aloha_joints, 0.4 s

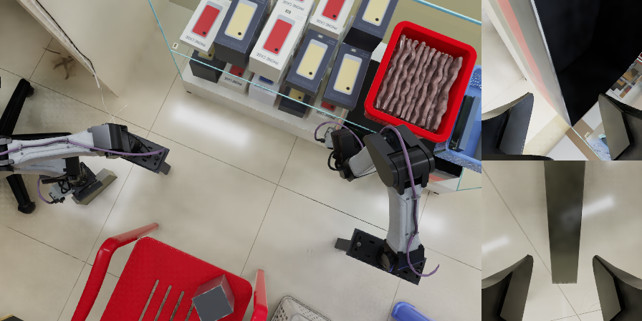R joints -55 169 53 42 -10 -31, 160 -608 -317, 30 -12 -95, -39 -92 0, 68. L joints -139 140 44 33 40 -53, -327 289 -138, -67 26 -69, -72 0 70, 75. Camera 63 -20 975, -16 -7 -99, -39 92 0
[-2.430, 2.452, 0.772, 0.568, 0.692, -0.923, 0.86, -0.960, 2.950, 0.919, 0.742, -0.179, -0.540, 0.78]

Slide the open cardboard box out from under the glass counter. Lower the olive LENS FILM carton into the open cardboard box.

[-2.496, 2.582, 0.836, 0.665, 0.655, -0.997, 0.85, -0.969, 3.060, 1.014, 0.749, -0.180, -0.549, 0.78]
